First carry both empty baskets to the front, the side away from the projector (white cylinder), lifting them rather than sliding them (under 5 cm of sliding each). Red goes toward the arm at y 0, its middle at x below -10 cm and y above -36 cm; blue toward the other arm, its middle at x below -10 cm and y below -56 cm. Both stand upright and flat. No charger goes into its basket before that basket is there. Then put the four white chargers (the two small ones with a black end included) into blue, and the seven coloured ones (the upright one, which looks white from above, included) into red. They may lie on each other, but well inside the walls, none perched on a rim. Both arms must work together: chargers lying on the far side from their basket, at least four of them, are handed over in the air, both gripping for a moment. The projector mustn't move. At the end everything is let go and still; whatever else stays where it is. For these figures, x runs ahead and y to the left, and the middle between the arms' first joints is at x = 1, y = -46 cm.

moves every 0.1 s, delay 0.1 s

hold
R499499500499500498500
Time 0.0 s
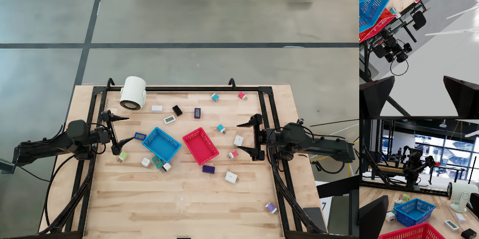C565 R557700322401487504506482598080 L451705335597497524479443580080

R498497500498500496500
R497495501497500495500
R495494502496500493500
R493493502494500492500
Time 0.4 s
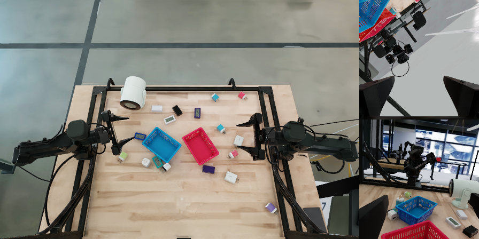C565 R556699322400492504505485599080 L451705335597497524479443580080

R491491502493500490500
R489491502493500489500
R486490503493501488500
R483491503492501487500
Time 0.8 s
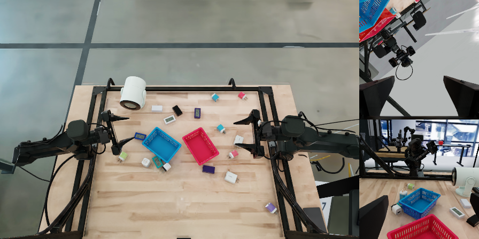C565 R553695323400506504503493600080 L451705335597497524479443580080

R479492504490502486500
R476494505490502485500
R472496506490503485500
R469499507490503484500
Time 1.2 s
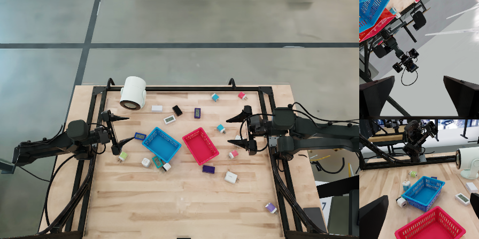C565 R544691325404526504506506600080 L451705335597497524479443580080

R466502507489503484500
R464507508489504483500
R462510508489505483500
R461513509489506483500
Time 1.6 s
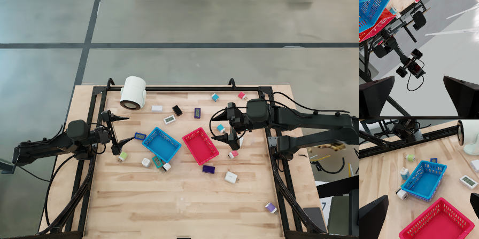C565 R530694328413550503514519597080 L451705335597497524479443580080

R462519509489506483500
R462524509490506484500
R463528510490506484500
R466531510491506484500
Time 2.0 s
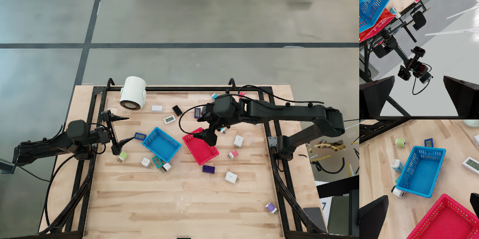C565 R514702332427569501528528592080 L451705335597497524479443580080

R468533509491506485500
R471536508492507485500
R474537508492507486500
R478537508493506487500
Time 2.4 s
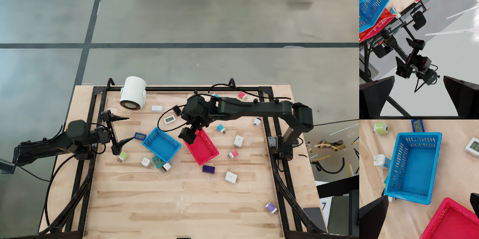C565 R502715335443582498542531585080 L451705335597497524479443580080

R482536507494506488500
R485534505495505489500
R488531505496505491500
R491526504496504492500
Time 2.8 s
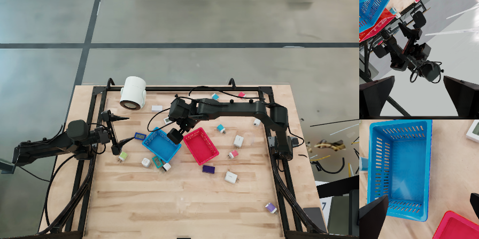C565 R495729338457590495553530579080 L451705335597497524479443580080

R494521504497503494500
R496515503498502496500
R497509502499502497500
R499503501
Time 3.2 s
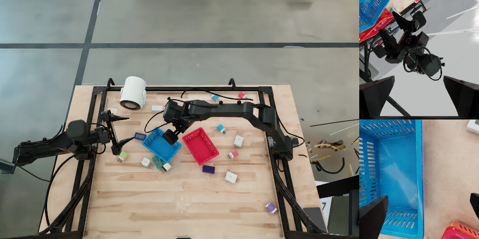C565 R492737339464593493559528576080 L451705335597497524479443580080

hold
hold
hold
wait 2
R497505499500499500460
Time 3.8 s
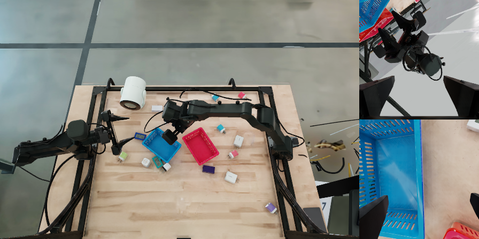C565 R492738339465593493560528575080 L451705335597497524479443580080

R493508499500499501460
R491509500500499501472
R491509500500499501491
R491508500
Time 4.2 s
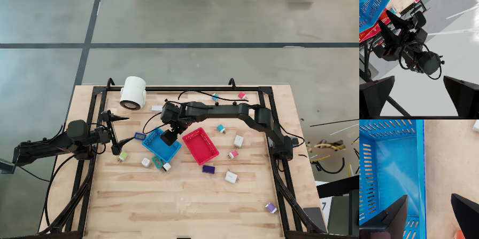C565 R490741339464593493559528576042 L451705335597497524479443580080

R491510499
R491509499
R491508500500499500500
R491509499
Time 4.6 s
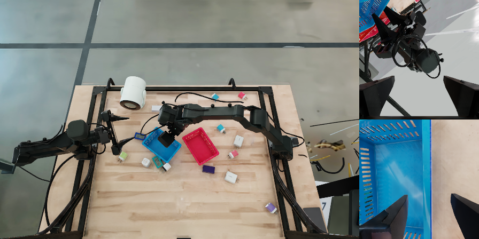C565 R486745338464593493558528576041 L451705335597497524479443580080

R490509500
R495506500500500501460
R498502500500500501460
R500501500500500500473
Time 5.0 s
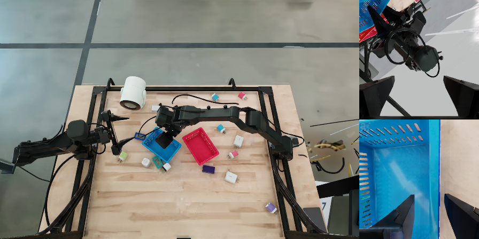C565 R484748338464593493557528577019 L451705335597497524479443580080

R500500501500500500492
hold
hold
R503495500
R505490500
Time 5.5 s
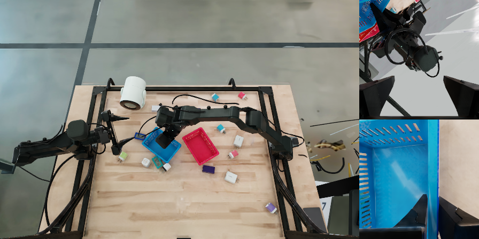C565 R484748338464593493557528577005 L451705335597497524479443580080

R507489499
R508488499
R508489499
R508488499
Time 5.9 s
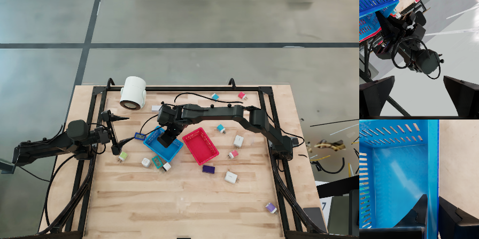C565 R487743338464593493557529577005 L451705335597497524479443580080

R508489500
R508489500
R508488499
R508489498
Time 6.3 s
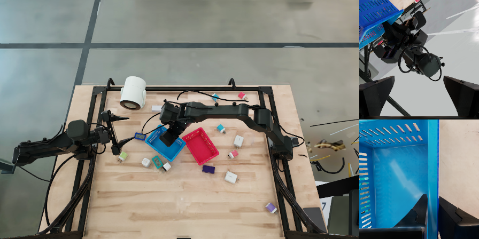C565 R489739338464593493558529577005 L451705335597497524479443580080

R507488499
R508489499
R508489499
R508489500
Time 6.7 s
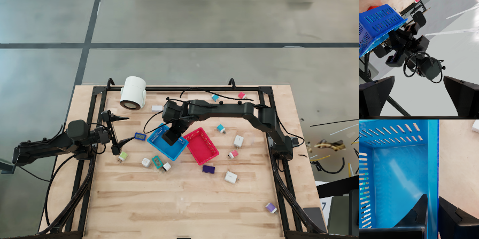C565 R492734337464593493557529577005 L451705335597497524479443580080

R507488499
R508488499
R508489499
R508489499
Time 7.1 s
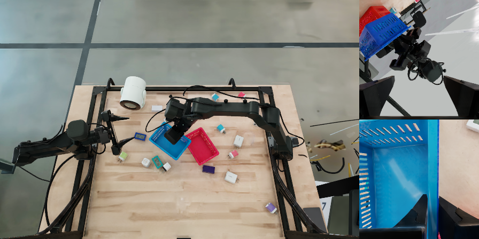C565 R495729337464593493557529577005 L451705335597497524479443580080

R505493499
R502497499
hold
hold
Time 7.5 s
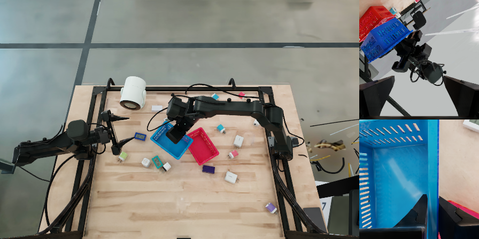C565 R497727337464593493557529577005 L451705335597497524479443580080

R501500490500496500496
R505502464501487499496
R514505430501475499496
R526507402501465500496
R542510390500459499496
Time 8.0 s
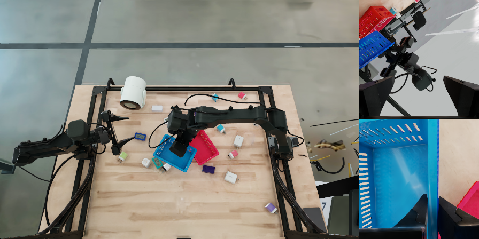C565 R501728318467593485538528588005 L451705335597497524479443580080

R555510392500456500496
R565511402500457500496
R566511420500461500496
R557508443500470500496
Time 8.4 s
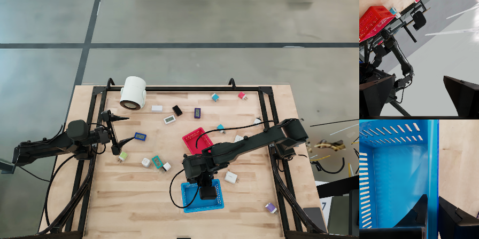C565 R524731276481593468482528594005 L451705335597497524479443580080

R537505469500481501496
R515502488500493501496
R503500498
hold
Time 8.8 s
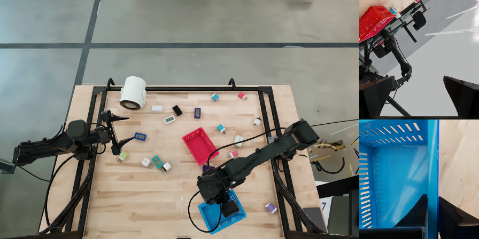C565 R537733265489593465461529588005 L451705335597497524479443580080

hold
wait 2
R499504500
R500510500
R500513501
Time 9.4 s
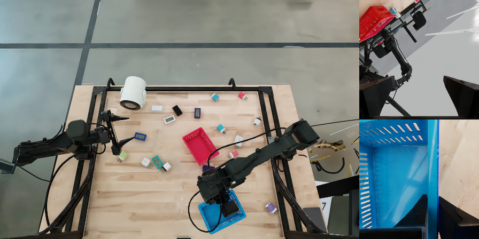C565 R536734265488593464461529588005 L451705335597497524479443580080

R500514500
R500513500
R500512500
R500513500
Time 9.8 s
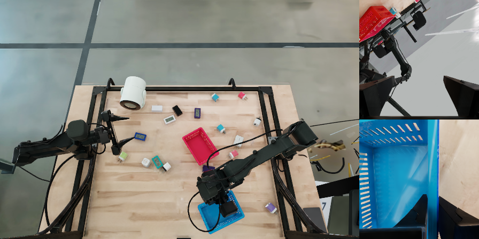C565 R536739265488593464461529588005 L451705335597497524479443580080

R500513500
R501513500
R501513500
R500513500
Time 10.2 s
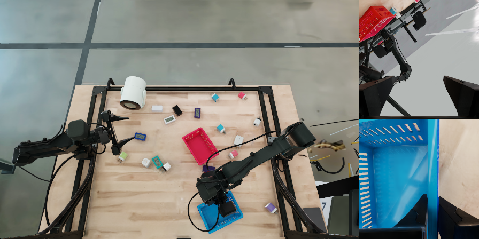C565 R536743265488593464461529588005 L451705335597497524479443580080

R500513500
R501509501500499499532
R500504500500499499532
R500501500500500500525
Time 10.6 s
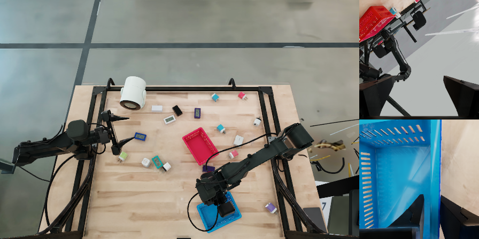C565 R536747265488593464461529588020 L451705335597497524479443580080

R500501500500500500507
R502496503
R501490505
R502487505
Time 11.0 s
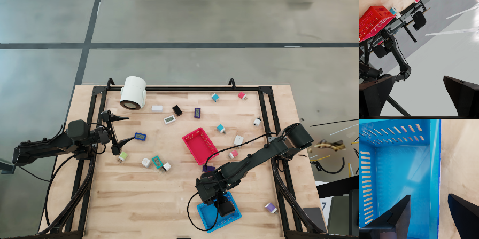C565 R536746266489593465461529588036 L451705335597497524479443580080

R502487505
R502487505
R502487505
R502488505500500500519
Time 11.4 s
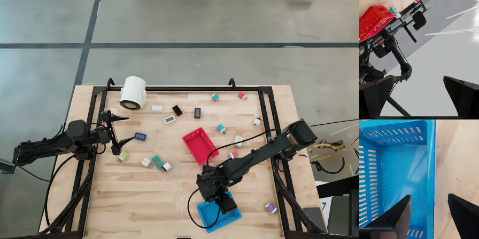C565 R537741268489593465461529588036 L451705335597497524479443580080

R502488505500500500519
R502493503500500500512
R501498501
hold
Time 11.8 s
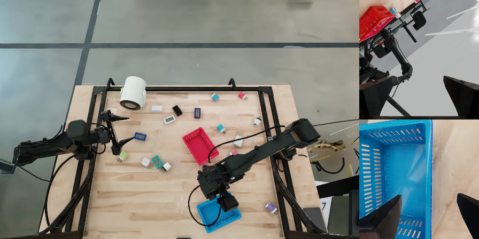C565 R538737269489593464461529588054 L451705335597497524479443580080

hold
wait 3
L501498499500500502500
L502497499501501504500
L503496498501502506500
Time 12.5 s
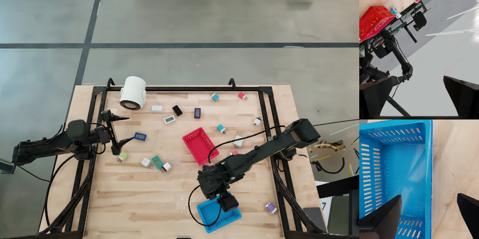C565 R538737269489593464461529588054 L451704335597499524480443580080

L504495498502502508500
L506492497502502509500
L509492497502502511500
L512492496503503512500
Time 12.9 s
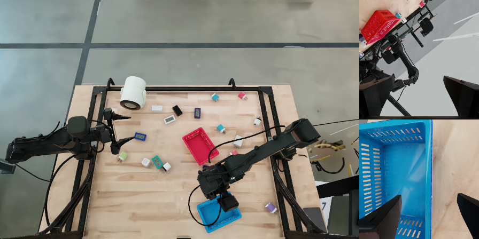C565 R538737269489593464461529588054 L453702334597509521489439579080

L514492497503504513500
L518493497503505515500
L521493496503505515500
L524495496503505516500
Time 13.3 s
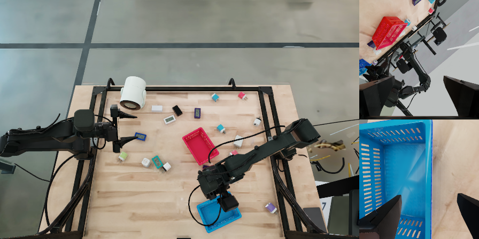C565 R538737269489593464461529588054 L459698332595527516505435576080

L528498496503506516500
L531501497503506517500
L534505496503507517500
L535507496503507517500
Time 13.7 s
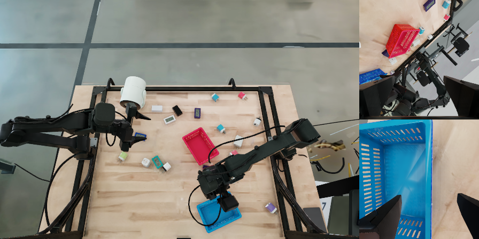C565 R538737269489593464461529588054 L471700331586549511527436572080

L537512495503508517500
L537517495502508517500
L537521495502508517500
L536525494502508516500
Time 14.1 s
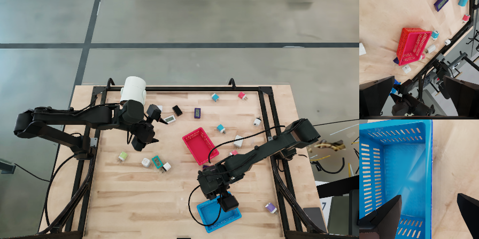C565 R538737269489593464461529588054 L485705329573568504549443566080

L534527494502508515500
L532530494501507515500
L529532494501507514500
L526533494500507513500
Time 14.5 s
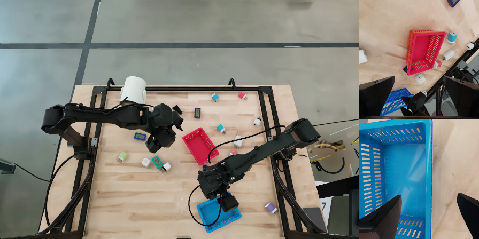C565 R538737269489593464461529588054 L498716326557582499567454559080

L522532494500506512500
L519531494500506510500
L516529495500505509500
L512525495500504508500
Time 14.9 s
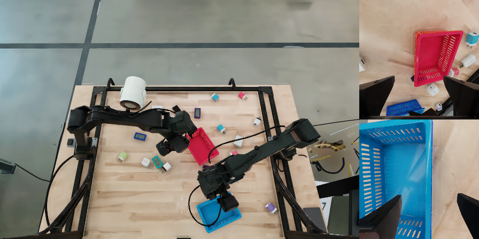C565 R538737269489593464461529588054 L506729324543590495578466552080

L509520496500503506500
L506515497500503504500
L504510499500502503500
L501504500
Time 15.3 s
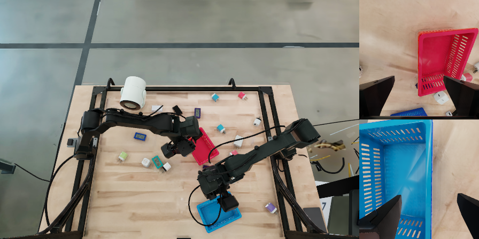C565 R538737269489593464461529588054 L509736322536593493583472549080

hold
hold
hold
hold
L506511498500500499460
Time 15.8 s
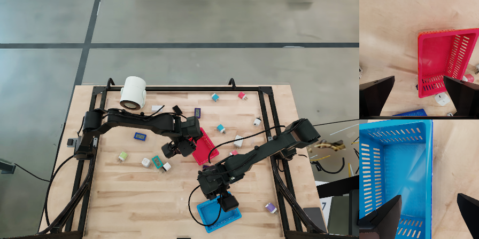C565 R538737269489593464461529588054 L509737322535593493583473549080

L512522497500501499460
L512527497500500500472
L509523498500500500492
L506515498
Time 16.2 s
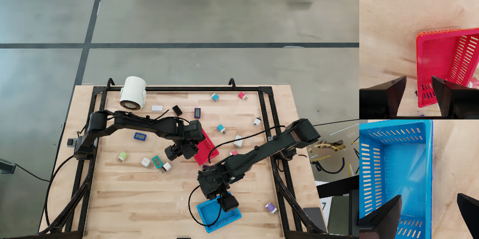C565 R538737269489593464461529588054 L513745321536593493583472548040

L504511499
L502506500500500501460
L501503500500500500460
L500501500500500500474
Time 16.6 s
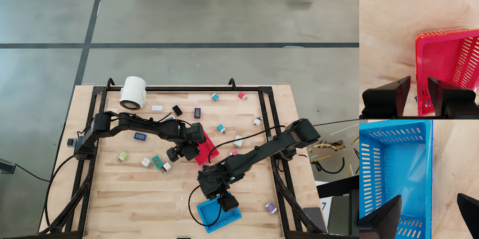C565 R538737269489593464461529588054 L515749321536593493583472548017

L500501500500500500494
L500501500500500500495
L500500500500500500495
L499495500500500501495
L500489500
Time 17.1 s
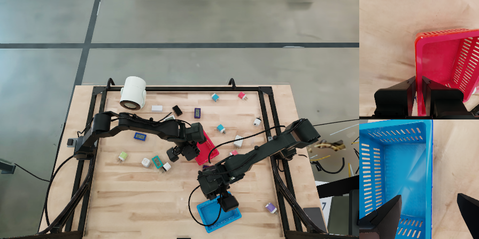C565 R538737269489593464461529588054 L515748321536593493583472548006

L500476500
L499468500
L500478500
L500493500
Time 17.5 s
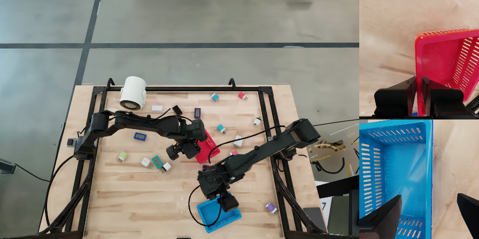C565 R538737269489593464461529588054 L515740321535593493583472548006

hold
hold
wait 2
L491495491500498500495
L481490483500496500495
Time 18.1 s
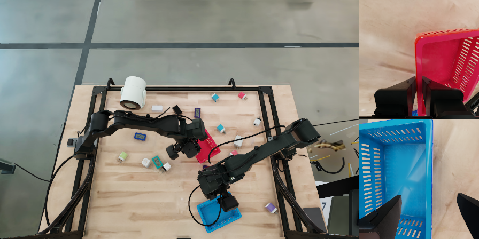C565 R538737269489593464461529588054 L514739320535593493583472548006

L476489480500495499495
L475490481500495499495
L474491482500495500495
L473491483500495500495
